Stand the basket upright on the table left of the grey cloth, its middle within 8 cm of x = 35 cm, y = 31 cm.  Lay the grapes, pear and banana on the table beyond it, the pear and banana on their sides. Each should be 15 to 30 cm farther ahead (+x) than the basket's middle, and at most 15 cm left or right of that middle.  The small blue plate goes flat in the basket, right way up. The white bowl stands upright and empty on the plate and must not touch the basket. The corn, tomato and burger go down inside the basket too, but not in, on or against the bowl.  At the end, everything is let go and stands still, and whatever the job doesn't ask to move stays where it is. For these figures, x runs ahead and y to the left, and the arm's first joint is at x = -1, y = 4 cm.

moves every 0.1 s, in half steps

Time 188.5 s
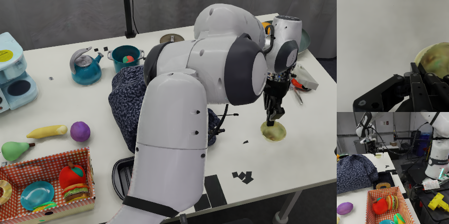C548 R581715431502596473507473404004e514596363

R410464463502526498496
R410462465502526498496
R412462465502526498496
R412462467502524498496
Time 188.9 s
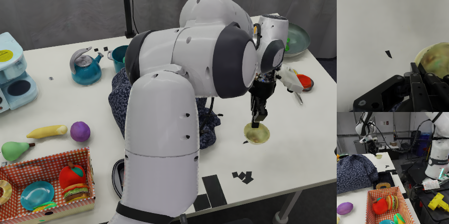C548 R567711426498596473496473404004e508587358

R414462469502524498496
R414462469502524498496
R416460469504526496496
R417460471504526496496
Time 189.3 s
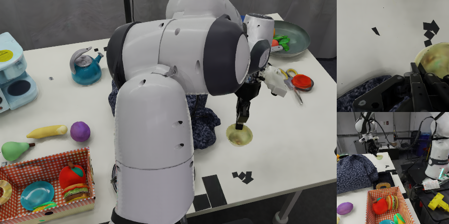C548 R553707421495596473486473405004e503580352

R417458471504526496496
R419458473502524496496
R421458474502524496496
R423458476502524496496
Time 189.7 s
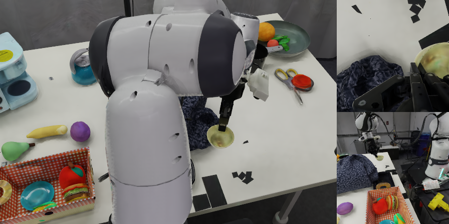C548 R539703416492596474476473407004e499573344

R425458476502524494496
R427456476502524494496
R427456476502524494496
R429454476502524492496
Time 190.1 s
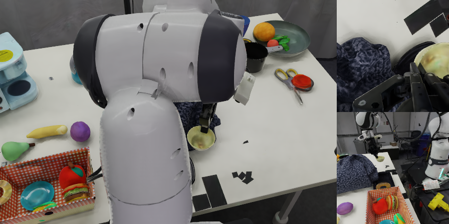C548 R525699411488596475466472410004e497567336

R431456476502524492496
R431456478502524492496
R431458478504522492496
R431458480504522492496
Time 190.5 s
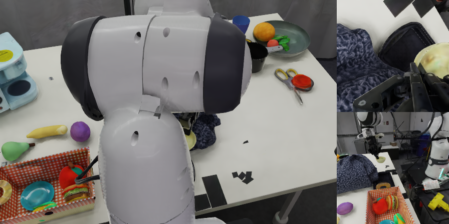C548 R511696407485596476456472415004e497563328

R429460480504522492496
R429462482502524492496
R429466482503524490496
R429470484505524490496
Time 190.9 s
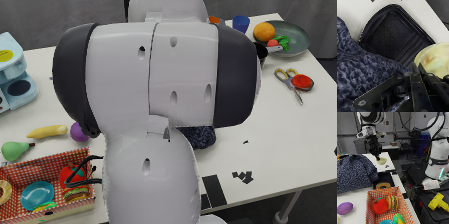C548 R498693402483596477447471420004e497560320

R429474484505524490496
R429476484505524490496
R429478486504524492496
R427478488504524492496
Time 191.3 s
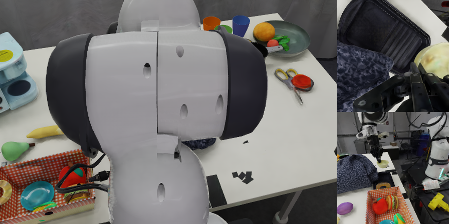C548 R485692396482596479438472426004e498558313

R424480490504526494496
R420482492504526494496
R418484491504528496496
R416484491504528496496
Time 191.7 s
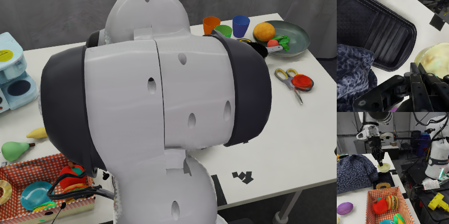C548 R472692392482596480430473433004e498557309

R416484491504528496496
R414484493504528498496
R412484493506528498496
R412486493504528498496
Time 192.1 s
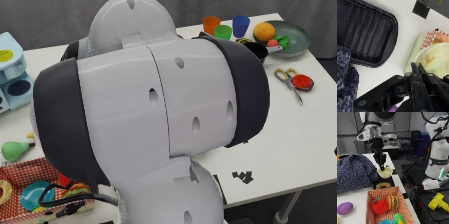C548 R458692387480596483423474442004e497557306

R412488493504526498496
R410490493504526498496
R410492495504526498496
R408492495504528498496
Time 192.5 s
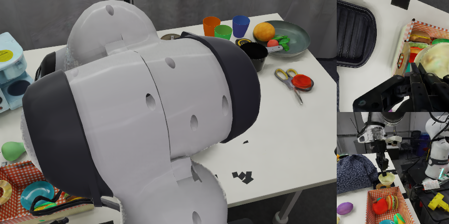C548 R445693382479597486417474451004e495557305

R408494495504528498496
R406496495502526498496
R406500495502526498496
R406504497502526498496
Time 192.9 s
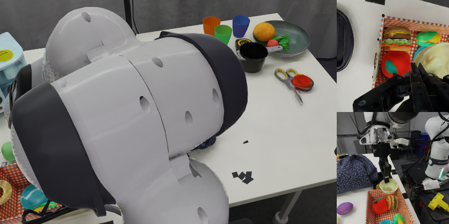C548 R432693378478597489412475460004e493557304

R430506506502520498496
R433508508502518498496
R439506511500516500496
R439504511500516500496
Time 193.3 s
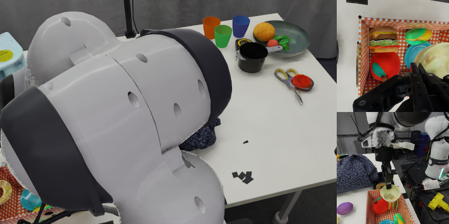C548 R425695375477597491409476467004e490557305

R443502513500514500496
R445500517500512500496
R449498519500512500496
R451498521500510500496
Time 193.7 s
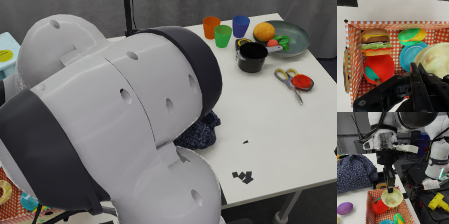C548 R420696373477597492407476471004e488557306

R453498521502510500496
R457496522500508500496
R457496522500508500496
R457496522500506500496
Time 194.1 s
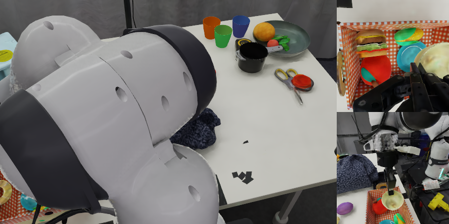C548 R418696372477597493407476473004e487558306

R459496524500506500496
R463496524
R467496524
R469494524
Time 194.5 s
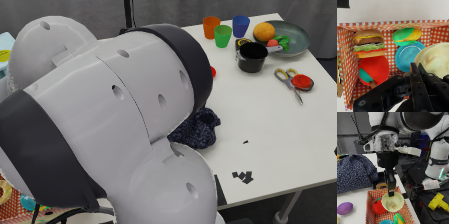C548 R417697372477597493406476474004e486558307

R469494524
R473494523
R483498517
R493500510
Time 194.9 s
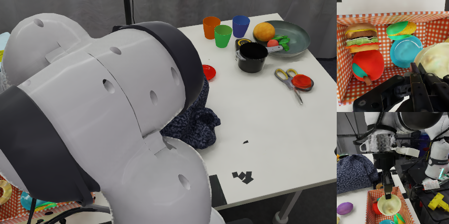C548 R413696375477597494406476476004e484558309

R502500504
R506498500
R506498498
R508496498
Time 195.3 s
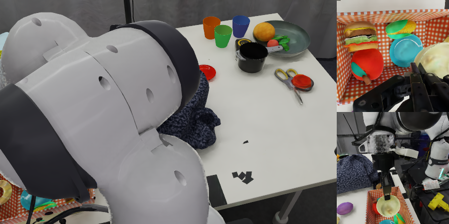C548 R412696375477597493406476476004e484559310

R506496498
R506496496
R504496496
R504496494
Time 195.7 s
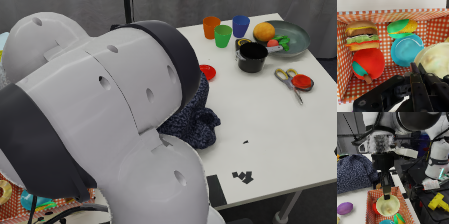C548 R413697376477597494406476476004e484559310

R502496494
R502496496
R502496496
R502496498
